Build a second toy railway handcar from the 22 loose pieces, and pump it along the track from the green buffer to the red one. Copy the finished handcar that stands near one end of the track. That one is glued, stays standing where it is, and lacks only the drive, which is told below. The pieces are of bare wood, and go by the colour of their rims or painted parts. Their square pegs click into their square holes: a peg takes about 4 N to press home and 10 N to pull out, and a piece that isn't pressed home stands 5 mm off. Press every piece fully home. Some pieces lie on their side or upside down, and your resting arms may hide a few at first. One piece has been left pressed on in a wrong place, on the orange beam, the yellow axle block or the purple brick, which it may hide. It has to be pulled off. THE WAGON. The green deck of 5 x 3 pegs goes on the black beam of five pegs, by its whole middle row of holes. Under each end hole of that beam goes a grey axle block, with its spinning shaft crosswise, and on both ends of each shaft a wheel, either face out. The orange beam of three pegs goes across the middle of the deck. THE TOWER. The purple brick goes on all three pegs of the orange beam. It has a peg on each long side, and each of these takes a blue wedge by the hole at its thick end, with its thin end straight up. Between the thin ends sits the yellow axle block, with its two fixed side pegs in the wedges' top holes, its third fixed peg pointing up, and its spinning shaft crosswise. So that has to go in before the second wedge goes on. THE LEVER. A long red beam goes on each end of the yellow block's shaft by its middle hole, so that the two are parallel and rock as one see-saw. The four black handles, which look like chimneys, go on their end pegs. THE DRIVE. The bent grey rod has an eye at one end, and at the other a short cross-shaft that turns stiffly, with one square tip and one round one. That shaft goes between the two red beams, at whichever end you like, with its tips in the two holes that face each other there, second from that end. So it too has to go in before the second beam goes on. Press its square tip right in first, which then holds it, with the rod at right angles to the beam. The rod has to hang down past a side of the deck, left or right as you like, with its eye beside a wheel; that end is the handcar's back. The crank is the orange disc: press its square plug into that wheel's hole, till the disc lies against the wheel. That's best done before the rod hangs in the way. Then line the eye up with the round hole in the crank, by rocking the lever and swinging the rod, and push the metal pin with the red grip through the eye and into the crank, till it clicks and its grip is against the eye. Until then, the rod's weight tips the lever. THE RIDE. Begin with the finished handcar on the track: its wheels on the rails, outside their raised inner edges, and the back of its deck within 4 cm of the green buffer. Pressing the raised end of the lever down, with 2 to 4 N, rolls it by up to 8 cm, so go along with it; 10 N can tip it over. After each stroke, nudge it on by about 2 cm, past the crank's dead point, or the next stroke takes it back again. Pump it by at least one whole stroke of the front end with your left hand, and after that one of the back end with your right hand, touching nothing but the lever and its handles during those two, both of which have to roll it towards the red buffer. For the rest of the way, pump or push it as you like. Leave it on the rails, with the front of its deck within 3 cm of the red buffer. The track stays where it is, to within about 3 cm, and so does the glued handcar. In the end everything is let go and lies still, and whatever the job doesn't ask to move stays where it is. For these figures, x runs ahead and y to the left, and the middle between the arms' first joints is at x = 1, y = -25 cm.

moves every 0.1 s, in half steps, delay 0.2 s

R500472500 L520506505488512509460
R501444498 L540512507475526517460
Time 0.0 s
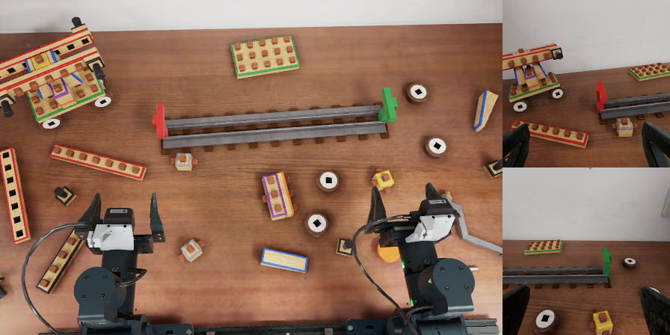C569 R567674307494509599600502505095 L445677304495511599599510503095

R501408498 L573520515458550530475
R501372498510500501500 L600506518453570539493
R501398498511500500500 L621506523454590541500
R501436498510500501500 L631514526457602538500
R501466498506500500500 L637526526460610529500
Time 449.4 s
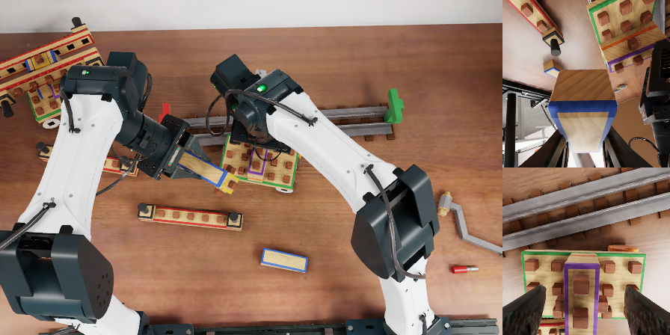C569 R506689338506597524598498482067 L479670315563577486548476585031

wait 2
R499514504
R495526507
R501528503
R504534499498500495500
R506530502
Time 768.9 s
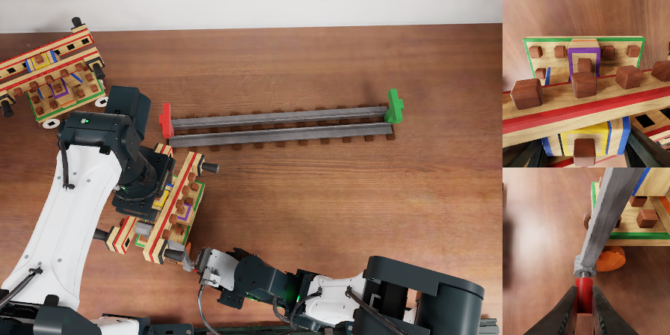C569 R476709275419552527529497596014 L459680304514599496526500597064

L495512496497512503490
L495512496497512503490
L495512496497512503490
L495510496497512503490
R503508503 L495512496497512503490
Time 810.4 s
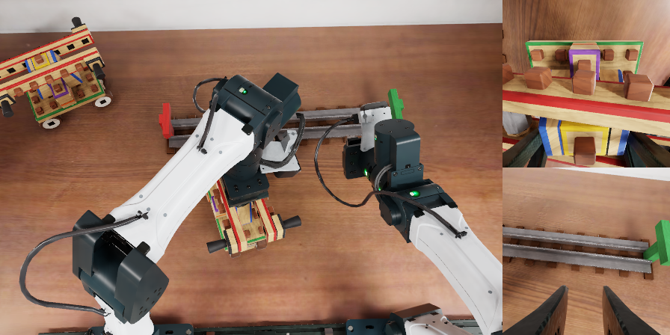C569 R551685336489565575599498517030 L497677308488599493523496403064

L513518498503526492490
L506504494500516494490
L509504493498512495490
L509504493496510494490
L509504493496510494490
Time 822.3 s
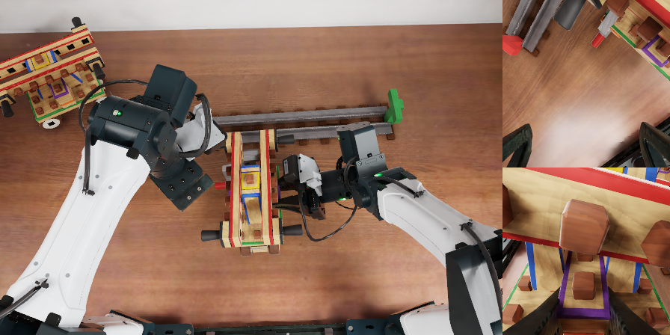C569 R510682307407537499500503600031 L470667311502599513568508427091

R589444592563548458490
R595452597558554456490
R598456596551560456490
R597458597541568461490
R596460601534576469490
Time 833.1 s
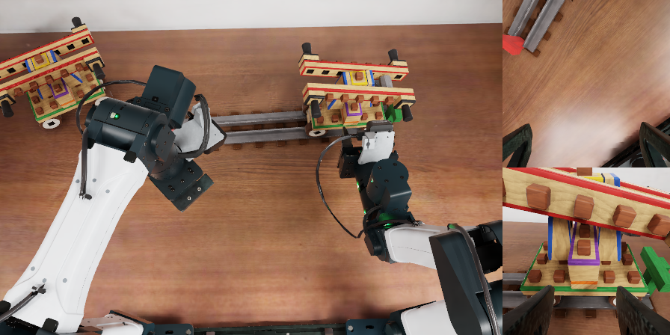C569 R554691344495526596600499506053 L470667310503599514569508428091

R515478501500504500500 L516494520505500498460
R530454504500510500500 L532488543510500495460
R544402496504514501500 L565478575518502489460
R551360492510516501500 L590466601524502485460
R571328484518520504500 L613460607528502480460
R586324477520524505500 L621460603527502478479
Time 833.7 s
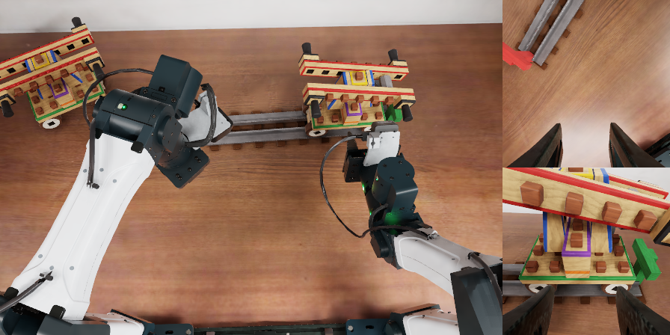C569 R558685339499534594600497502053 L476665321507597522568512427021

R614356472516532503500 L630462596526502475500
R628378473515536501500 L636464590524502472500
R644410480511540500500 L643466582523502470500
R651430485507542498500 L648468575521502469500
R649474505505538498500 L646474561519502469500
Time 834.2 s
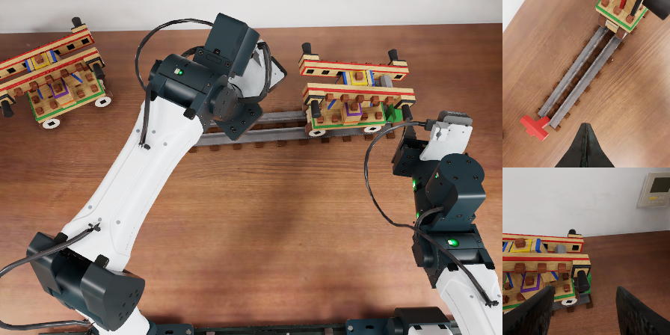C569 R582660331523528593597499477053 L502658342522588541567517427000

R640508523505534498500 L642480554517502470500
R603564540500524500500 L620498538511502474500
R570604543496516501500 L602514529508502477500
R550618522490512503500 L563532513503500486500
R551616501486516504500 L535542504499500491500
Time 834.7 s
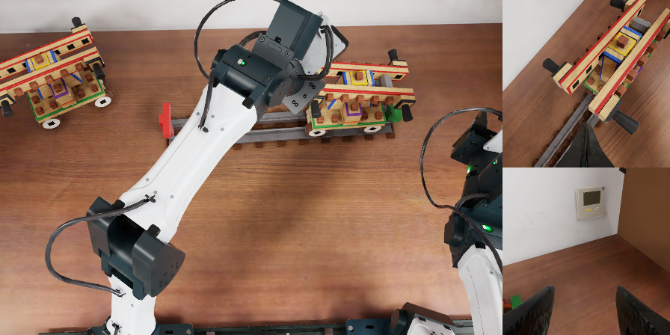C569 R607662336545520587589501454053 L528656353539576552567516427000

R539568492490512503500 L515544493494500498500
R525538494493508502500 L510528489494500500500
R516518497496506501500 L511502493
R513516498496504501500 L511496493
R513518498496504501500 L511496493
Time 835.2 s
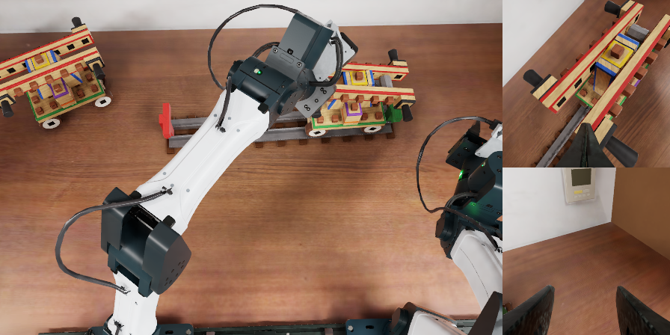C569 R612674336549524584586500450053 L530662355540576552567514427000

R513518498 L511496493
R511514498 L511496493
R507510498 L508496494
R503504499 L505496498
hold
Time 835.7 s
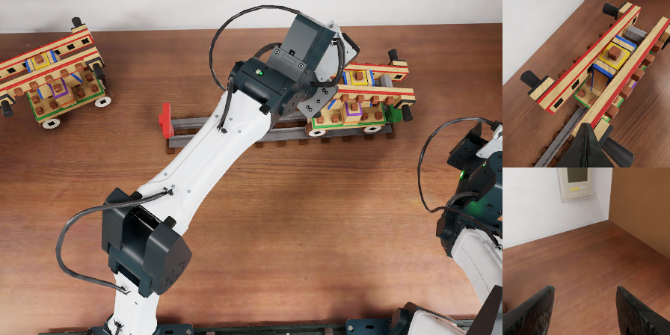C569 R613676336550526583586499448053 L532662354541575552567513427000

hold
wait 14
L500510500
L499522497499500497500
L497532497
L491544488495500502500
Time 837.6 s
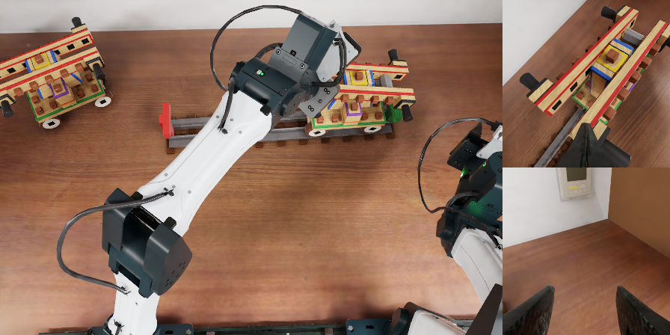C569 R613676336550526582585499448053 L533661355543573553568513428000

L489538488492498504500
L486538487492498506500
L479528488494498504500
L472528488494498504500
L464524488
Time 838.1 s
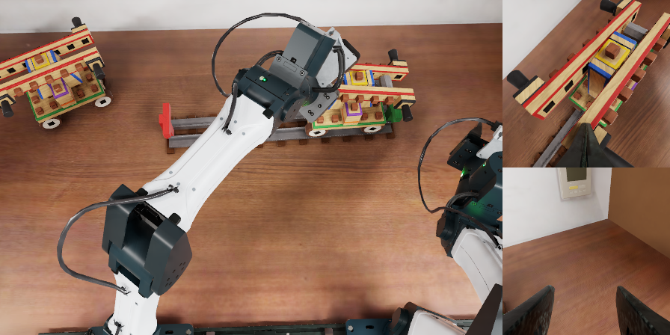C569 R613676336550526582585499448053 L533668354542575551567512427000

L460526486494500504500
L451534489494500504500
L441540492494498506500
L435550492495498509500
L431558493494498511500
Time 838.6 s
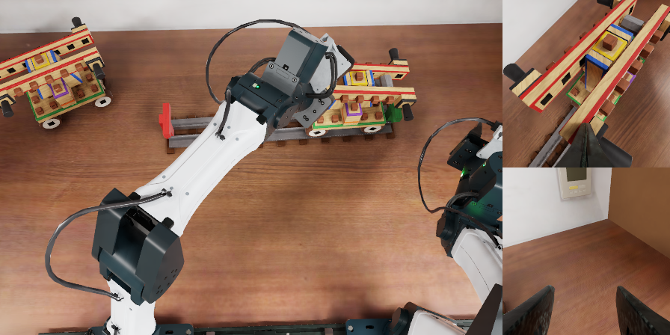C569 R613676336550526582585499448053 L530668352545573551567511426000

L432564493494498511500
L434570494492498512500
L445560494492498512500
L449548493494498511500
L454538492497498508500
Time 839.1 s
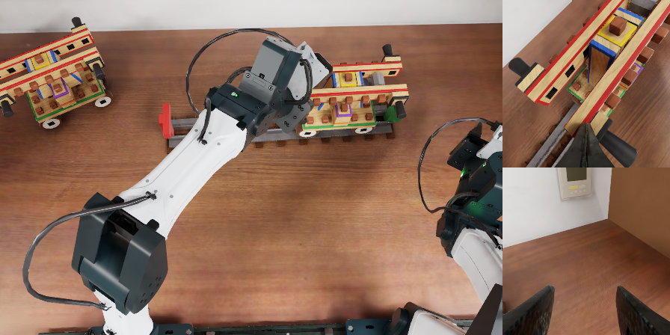C569 R613676336550526582585499448053 L522674352543575550567511427000

L456534493497498508500
L458530494497498508500
L464520494
L465516492
L468510493
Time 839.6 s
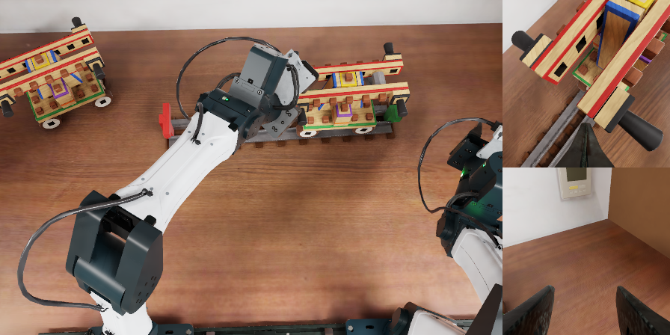C569 R613676336550526582585499448053 L517679352541576550568511427000

L468506493
L469506491
L471506492
L475506491
L480506491
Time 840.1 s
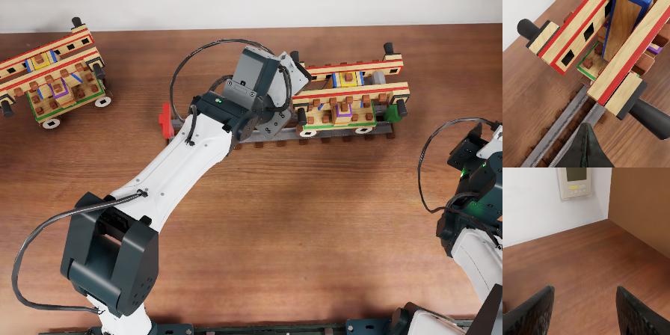C569 R613676336550526582585499448053 L514679352541576550568512428000

L482508492
L482508492
L482508492
L485504495
L492502497
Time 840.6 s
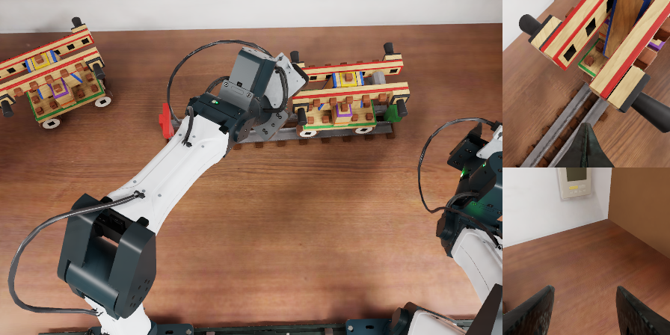C569 R613676336550526582585499448053 L513680351540577550568512427000

hold
hold
hold
hold
hold
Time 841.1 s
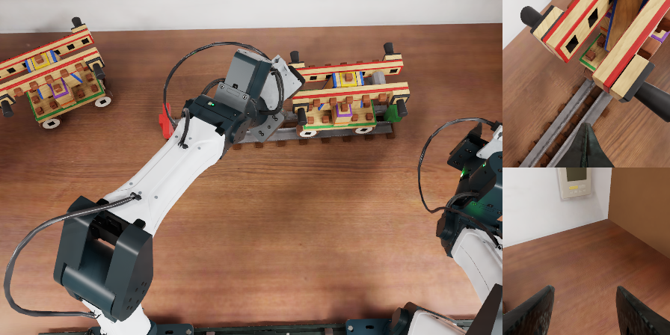C569 R613676336550526582585499448053 L512680351540577550567512427000

L527494503
L547488506
L558484510
L559488514
L528514512496494501500
L500532513493494502500
L488536511492494504500
L487538508494494504500
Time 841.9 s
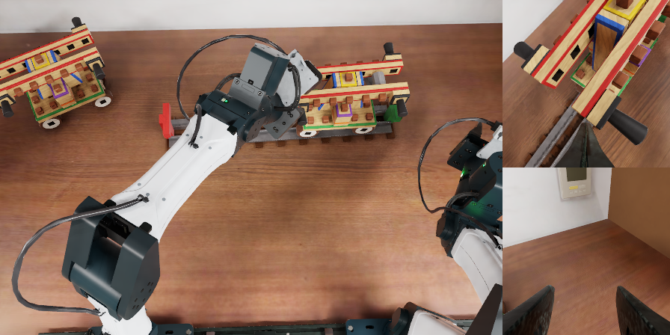C569 R613676336550526582585499448053 L519675351543575551566513426000

L487538506494494504500
L486538504492496504500
L484532503494496504500
L482528504495496502500
L483526500
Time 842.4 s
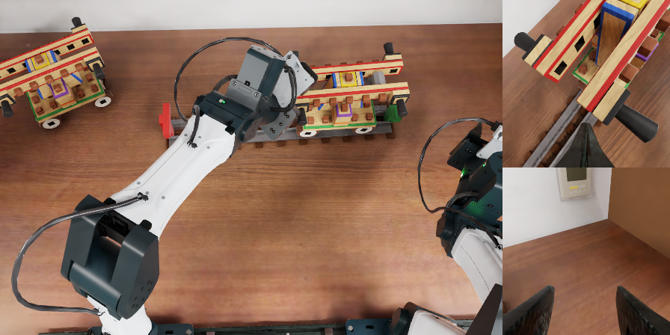C569 R613676336550526582585499448053 L517677351542576551567512427000

L489518500
L496510501
L500504500
L502504501
L502504501
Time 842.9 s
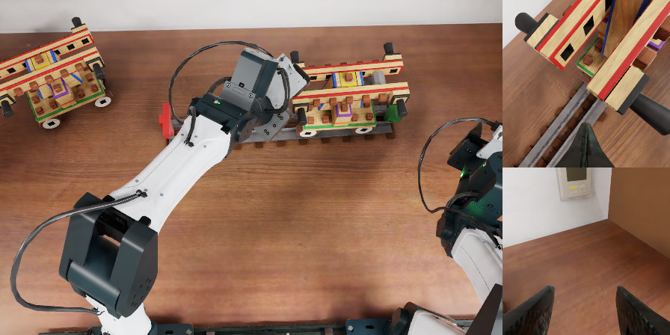C569 R613676336550526582585499448053 L514680351540577550568511427000

L502504501
L502504501
L502504501
L502504501
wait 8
L521498501
L537496502499500502500
L545492505497500503500
L537492504
L510498508
L490504509503494499500
L485506507503494499500
L483512500
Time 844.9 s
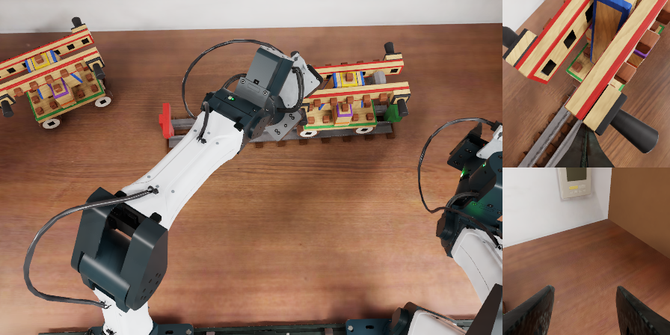C569 R613676336550526582585499448053 L520680351541578548566512425000

L476514496
L471506498
L471498498
L475492498
L484484497
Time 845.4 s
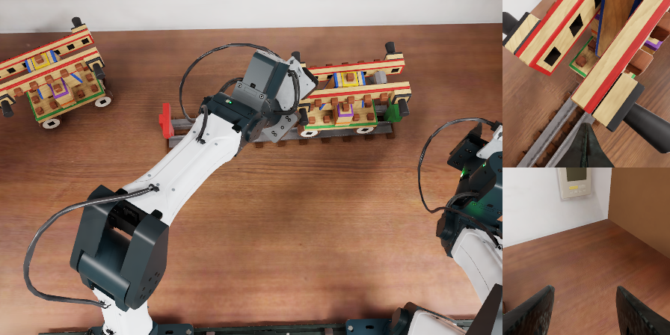C569 R613676336550526582585499448053 L517684352539579548567511427000

L491478497
L493476495
L493476495
L492476497
L494480498
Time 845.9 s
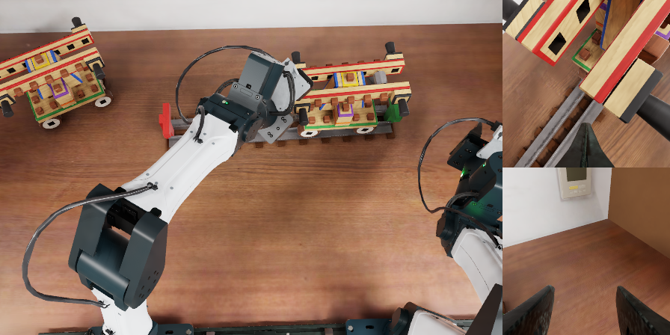C569 R613676336550526582585499448053 L516684351539579548567511427000

L494490498
hold
L498506499
hold
hold
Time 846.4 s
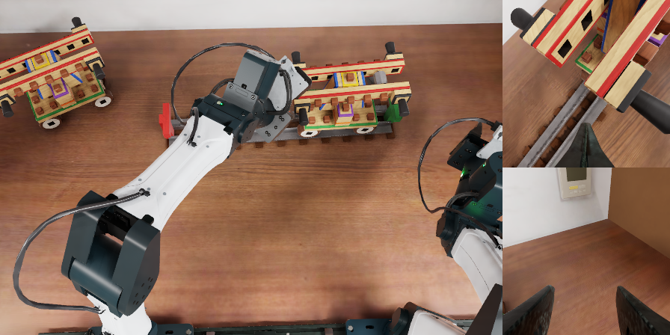C569 R613676336550526582585499448053 L515682351540577549567512427000

hold
L500488500
L500474500
L502450501
L506418508
L509420516508500494500
L509440516508500494500
L506466508505500498500
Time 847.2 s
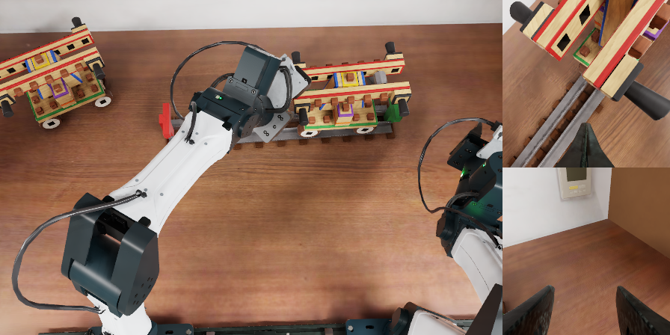C569 R613676336550526582585499448053 L514677350538579547567511427000

L504474508
L506476508
L505474510505500498500
L504480508
L503490503
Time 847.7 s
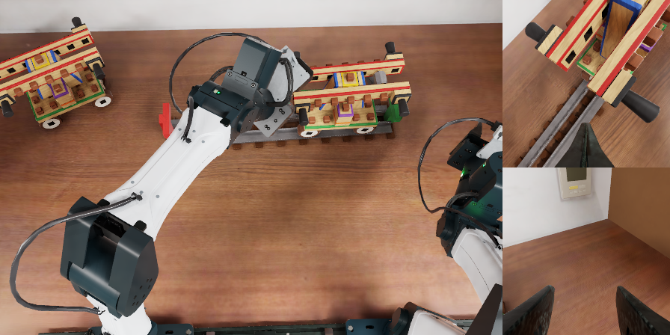C569 R613676336550526582585499448053 L515674351539578548567511427000

hold
hold
hold
hold
hold
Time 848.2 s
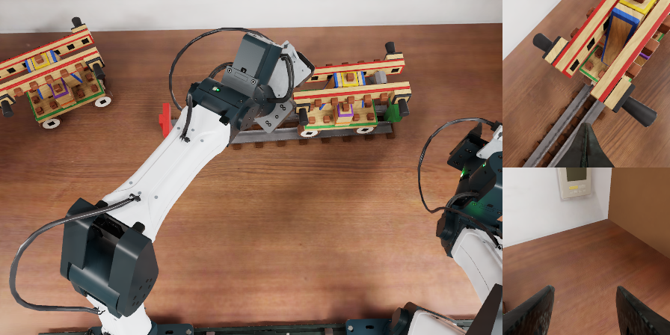C569 R613676336550526582585499448053 L515672351540578549567512427000

R490500522491486495460 L492476504503500499500
R479502543480470491460 L483450505505500498500
R457494574468444482468 L480436508508500494500
R440470600467420474486 L479430505509500493500
R420450603474400472500 L487448500506502494500
R406444594480386472500 L496466499506502496500
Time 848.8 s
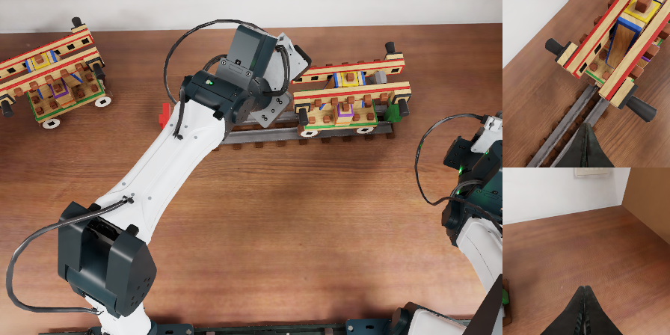C569 R609681342535542584594488467000 L512666352540577550568512428000

R393432575493378477500 L501486498
R386420560505372480500 L499494496
R385408538521372488500 L499494496
R388398524535374495500 L499494497
R411432511538400501500 L499496497
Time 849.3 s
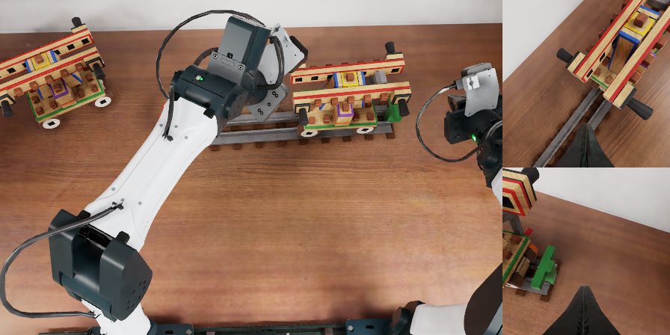C569 R593674355477556580591482538000 L512662353541575551568513427000

R432468506539426503500 L499496497
R458506500528454504500
R475524500518472504500
R485520495509484505500 L498506499
R488516492502490507500 L498506499
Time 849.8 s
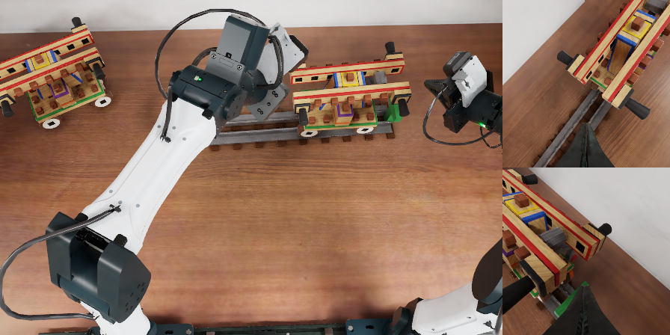C569 R583670358444543571567472569000 L512661352542575552567513427000

R491506495501494504500 L500506500
R491504495501494504500 L500506500
R491504495501494504500 L500506500
R491504495500496506500 L500506500
R492504497499496504500 L500506500
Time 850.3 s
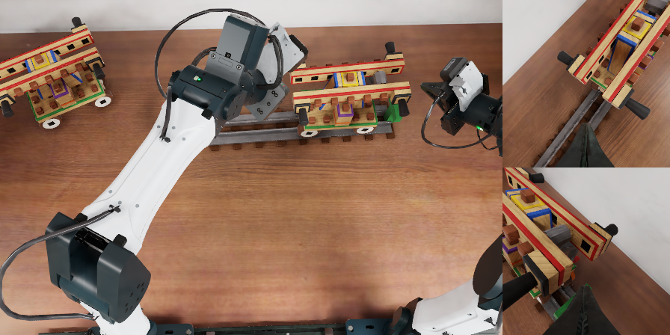C569 R582671357442541570565472570000 L512661352542575552567513427000

R496504499 L500506500
L500506500
L500506500
R500496500 L500506500
R502496501 L500506500
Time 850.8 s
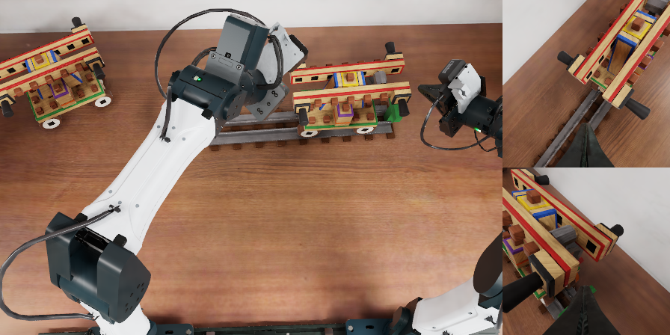C569 R582672357440541569564473572000 L512661352542575552567513427000

R501496503 L500504500
R501494503
R501494503
R501494503
R501494503
R501494503
R501496503
R501494503
R501494503
R501496503
hold
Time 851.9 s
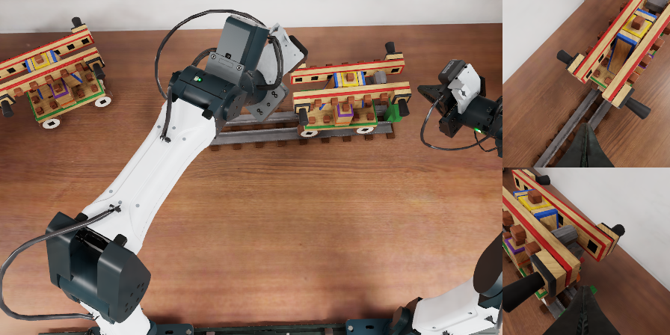C569 R582672357440541569564473572000 L511661352542575552567513427000

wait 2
R492506497
R485514495
R481514493
R477520488495502502500
R475516487495502502500
R473512486495500502500
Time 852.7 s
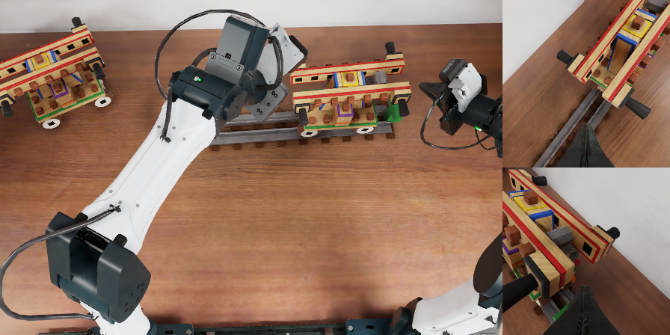C569 R582672357441540570564471571000 L511661352542575552567513427000

R471514486
R467518486
R460526486
R457528485
R457528485495502502500
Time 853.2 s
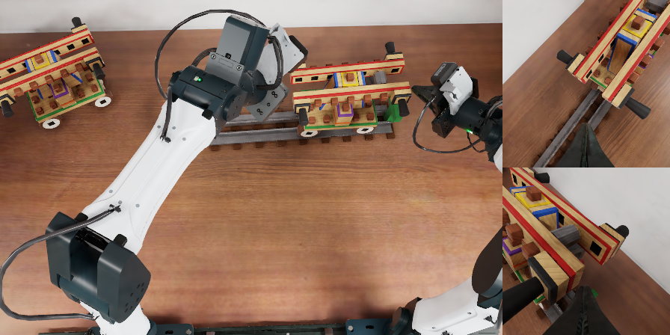C569 R578676358440539570564471571000 L511661352542575552567513427000

R453528484495502502500
R451524483495502502500
R451522483495502502500
R453516482495502502500
R453510482
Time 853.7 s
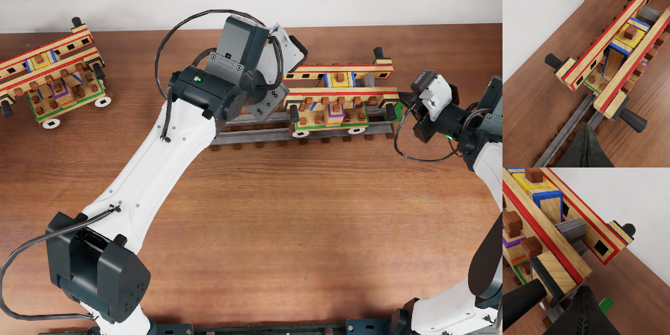C569 R572681357441540570564471571000 L511661352542575552567513427000

R457504483
R459498484
R462494482
R465492484
R474492484
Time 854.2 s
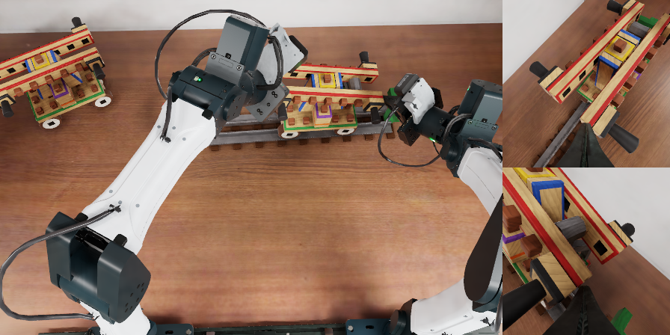C569 R566683357441541570565472571000 L511661352542575552567513427000

R480494485
R491494484
R497494484
R496494486
R505488487
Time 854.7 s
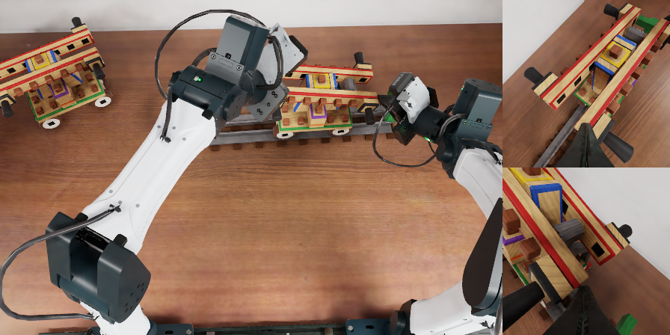C569 R564682357441541570565473571000 L511661352542575552567513427000

R513480488
R512476489
R510470497509498499500
R501470498509498499500
R499472497509498499500
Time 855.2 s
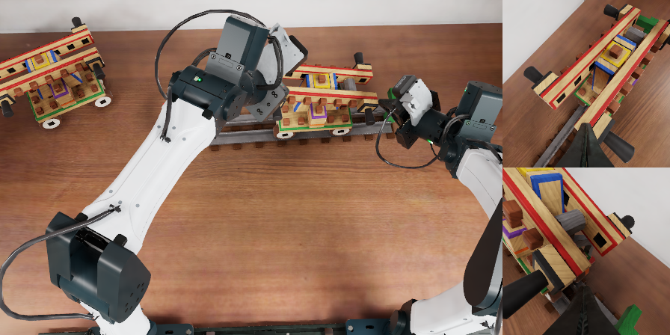C569 R566683356441543568566476572000 L511661352542575552567513427000

R499474496507498498500
R499474496507498498500
R499476497507498498500
R500484500
R500494500
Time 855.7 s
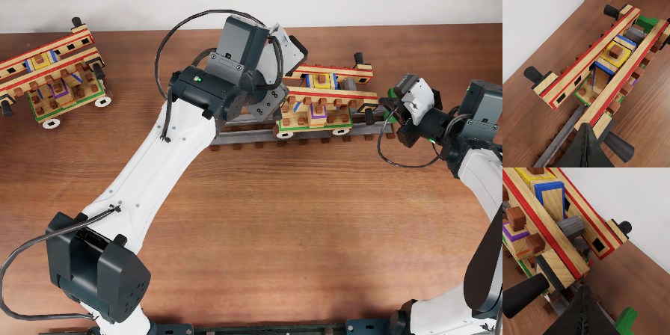C569 R565681355440541569565474572000 L511661352542575552567513427000

hold
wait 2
R490508499
R479516499
R472516496
R467524491493502502500
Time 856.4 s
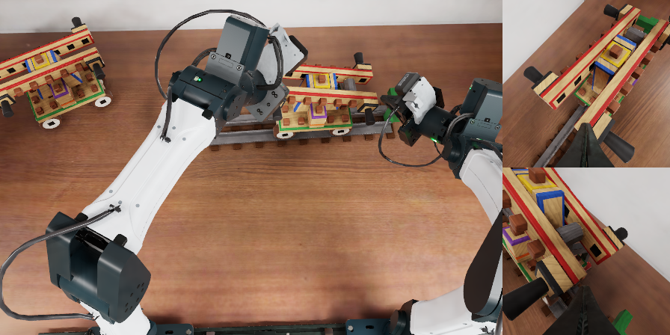C569 R566679356440539570564470571000 L511661352542575552567513427000

R467528486489502502500
R473526486489502502500
R479524488490504503500
R477524488490502503500
R479526486489502502500
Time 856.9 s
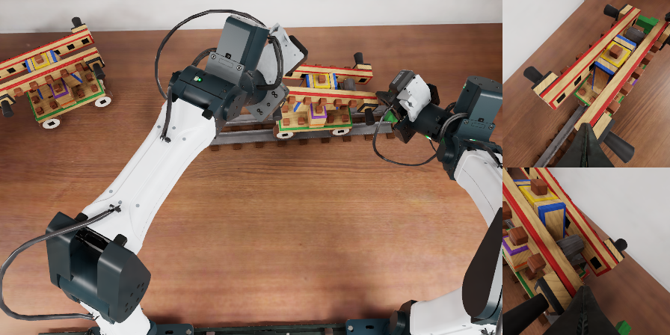C569 R563678357440538571564469571000 L511661352542575552567513427000

R483528488489502500500
R494526487491502501500
R500526487489502500500
R500526487489502500500
R508514490491502501500
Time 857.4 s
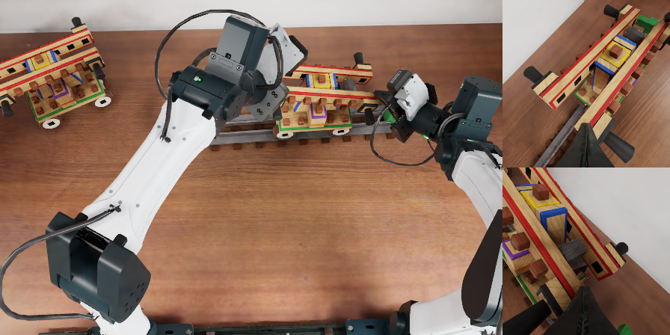C569 R562678356440538570564470571000 L511661352542575552567513427000

R519506494494502500500
R517506495
R511504500
hold
hold
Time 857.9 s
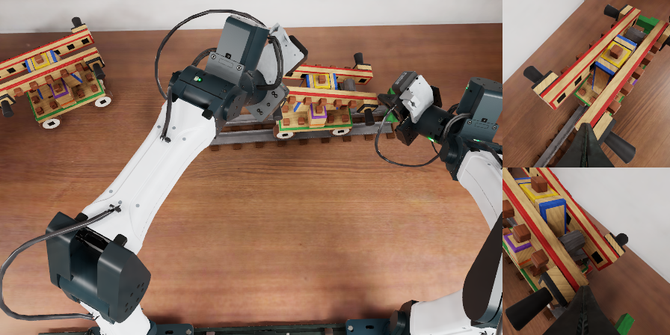C569 R564678355441541570565473571000 L511661352542575552567513427000

hold
R504506501
R510510501
R508526501
R504540499
R501550498
